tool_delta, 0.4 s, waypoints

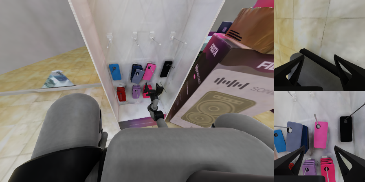R 116 404 461, -9 -34 94, 97 19 17, 88. L -296 869 -84, -15 87 -46, -31 40 86, 89. Base. Camera 125, 0 72 69, 100 0 0

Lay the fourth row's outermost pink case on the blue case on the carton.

R479492562496501506501 L500500500500500500500 B500500500
